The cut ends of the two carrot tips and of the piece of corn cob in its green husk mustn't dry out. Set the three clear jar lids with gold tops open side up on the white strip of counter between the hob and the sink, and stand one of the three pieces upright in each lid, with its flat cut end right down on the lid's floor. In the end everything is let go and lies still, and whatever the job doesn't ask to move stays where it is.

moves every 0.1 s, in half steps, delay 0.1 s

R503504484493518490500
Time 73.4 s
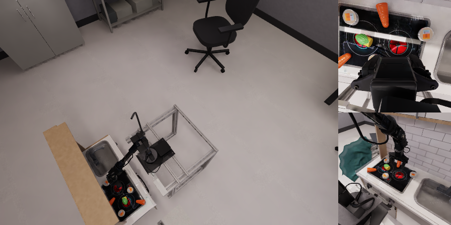C560 R415807297493598483573494432056

R509508468488532481500
R511512457486544475500
R510514451485550471500
R510514446485554465500
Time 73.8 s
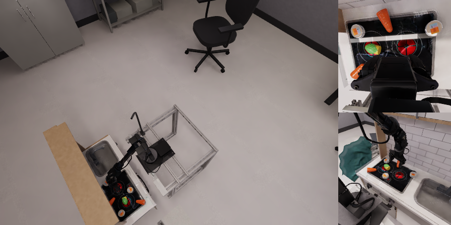C560 R416808292500597474549478416056

R514516443485558461500
R517516440487558458500
R519518441489558457500
R517518440492556454500
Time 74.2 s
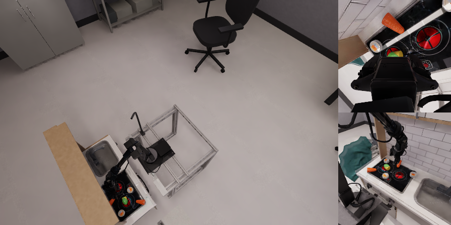C560 R417811282511591459496459409056

R517516440493556452500
R517516440493554452500
R517518440494554449500
R517518440496552449500
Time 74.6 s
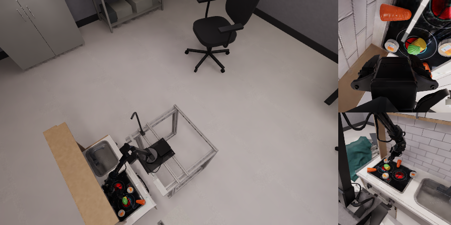C560 R419814271520581445442464427056

R517518442498548448500
R518518450498540454500
R516522457499532463500
R513530469500520475500
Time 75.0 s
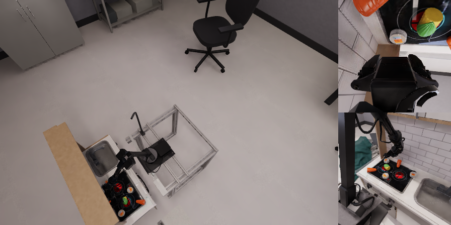C560 R422818261524571434411489456056

R510538478502512487500
R507528487502504493500
R508512493
R505502494
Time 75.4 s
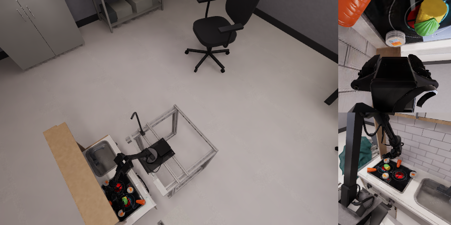C560 R423823258526568432407500464056

R505502496
R505502496
R505502496
R503502495
R505500496
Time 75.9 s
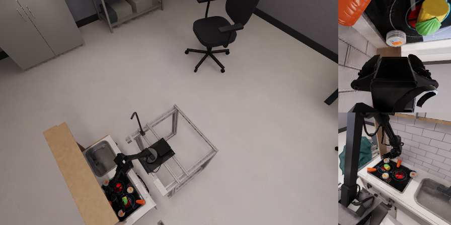C560 R423822258526568432407500464056

R504500499
hold
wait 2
R500516500
R499528498
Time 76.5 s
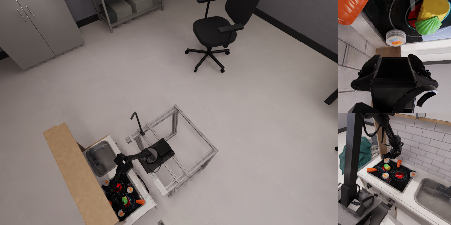C560 R423823257527568432407499463056

R500532500
R497526499
R497522499
R498518501
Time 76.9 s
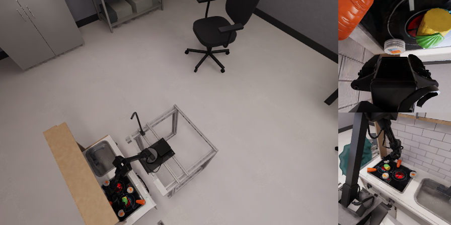C560 R424828257528568432407501462056

R498516501
R497514499
R497516499
R497512499
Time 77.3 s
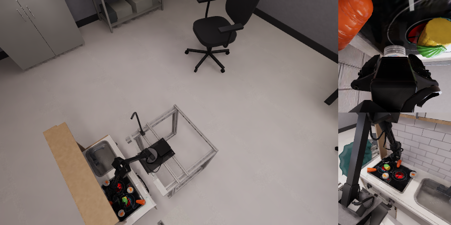C560 R424831257528568432407501462056

R498508501499500503460
R496502499499500503460
R498500501501502502460
R498502501501502502460
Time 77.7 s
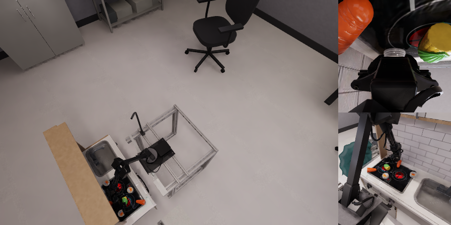C560 R424832257528567431407500462041

R496500499501502502460
R500502500500500500460
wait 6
R502476506503500501490
R503452510
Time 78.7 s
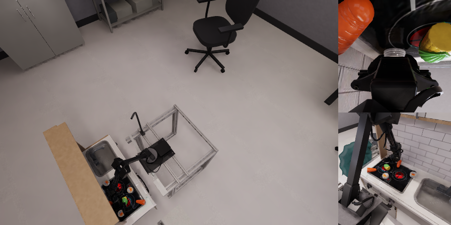C560 R424832257527567431407500463041

R496436522507506517490
R492426534512510532490
R490448549516510543490
R488472561518510551490
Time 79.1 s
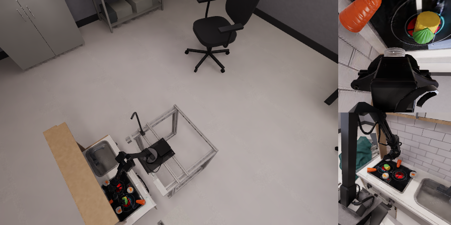C560 R422822262511576436406487468041

R491490570524510551490
R489494573526508550490
R490498574530506549490
R489500577533506546490
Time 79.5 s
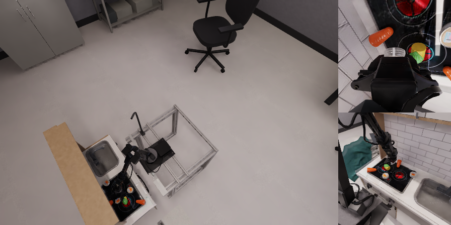C560 R419821277475585454414459470041

R488502575535502545490
R488504575539502544490
R489508577544500541490
R489512577547498537490
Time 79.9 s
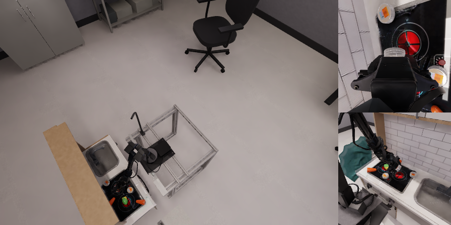C560 R416821292445581480431442457041

R491514576551496534490
R491514576554496531490
R489512571556496531490
R490512568557494528490
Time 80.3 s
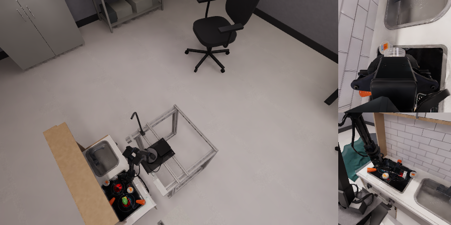C560 R413822307424565508447444436041

R491514570562494524490
R491512572564496522490
R491516559559496519490
R494518546551496515490
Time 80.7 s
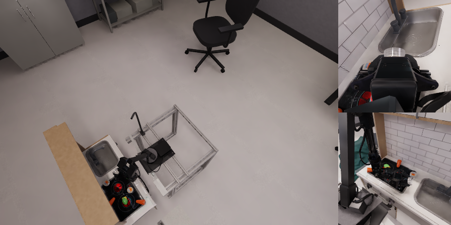C560 R411824319412539527459468414041

R494520535541498510490
R496522528532498507490
R498528521521498506490
R500532519516500503490
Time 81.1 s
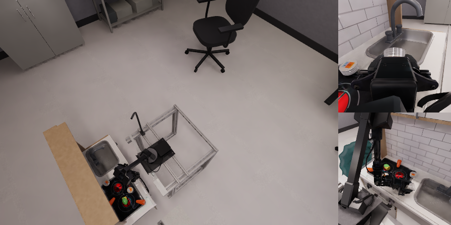C560 R411827325409523534464492407041

R500526513509500501490
R500520506
R499512503498502501514
R497504503496502501512
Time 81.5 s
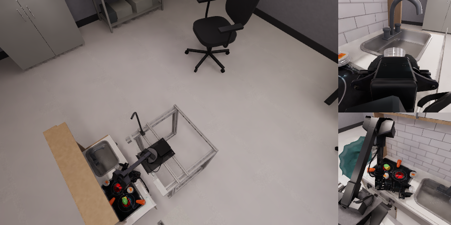C560 R411832327408519535465499407041

R497502503496502501509
hold
hold
hold
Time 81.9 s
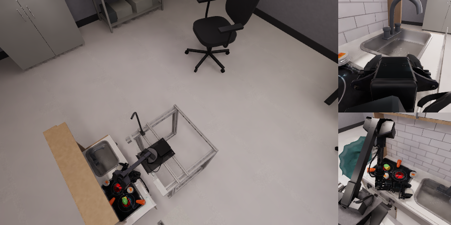C560 R411832327408519535464499407051

hold
hold
hold
hold
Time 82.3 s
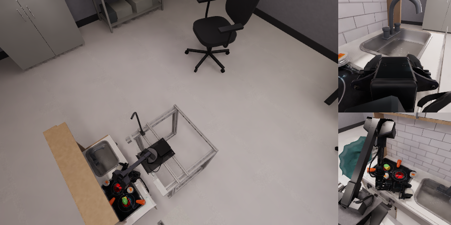C560 R411832327408519535464498407051

R511478494504500499500
R520456490506498498500
R528456462510492499500
R537466432515484500500
R550480407510480499505
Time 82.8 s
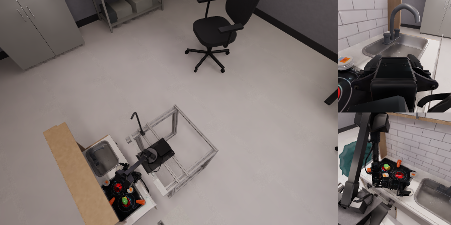C560 R414826324408516536465504407051

R562488397506482498505
R565494387494490494500
R568496388484500488500
R560496404478506484500
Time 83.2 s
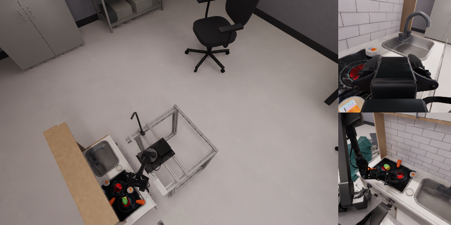C560 R426824306407517532469509405055

R554498418477506480500
R541508443482506483500
R532518456487504485500
R520514477495500491500
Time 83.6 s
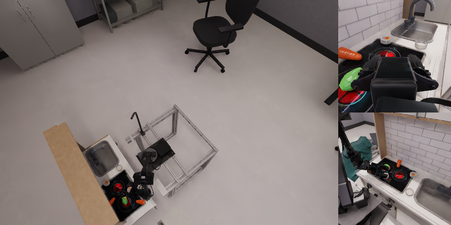C560 R434824292412531536462499407055

R510504491
R507500496
R505500496
R506502498
R506502498
